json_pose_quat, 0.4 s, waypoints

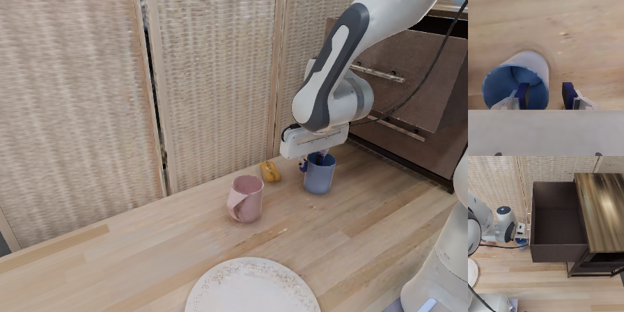R 421 -61 93, -1 -2 -100, 10 99 -3, 43. Camera -80 513 567, 72 -46 -52, -53 -85 0
{"arm": {"position": [0.421, -0.061, 0.093], "rotation": [0.003, -0.051, -0.999, 0.013], "gripper": 0.043}}

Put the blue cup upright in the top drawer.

{"arm": {"position": [0.421, -0.061, 0.087], "rotation": [0.002, -0.055, -0.998, 0.009], "gripper": 0.044}}
